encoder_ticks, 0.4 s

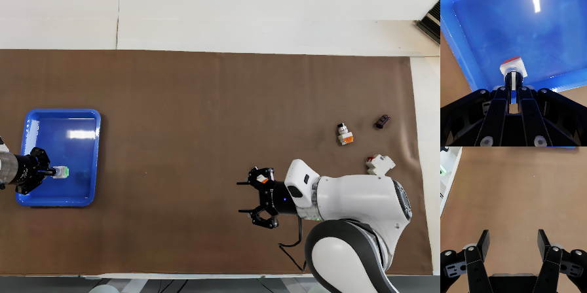R joints 42 -16 -16 -137 50 130 -98, 411 -68 227, -4 70 -71, 100 6 0, 66. L joints 9 -8 -2 -133 -2 125 -61, 477 499 130, -1 -1 -100, 96 -29 -1, 9. Camera 454 2 875, 14 -2 -99, 0 -100 2
2524,1865,1867,486,2615,3531,931,66,2154,1958,2028,533,2030,3472,1349,9

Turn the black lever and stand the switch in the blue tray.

2524,1865,1867,486,2615,3531,931,66,2158,1984,2032,515,2042,3525,1366,0
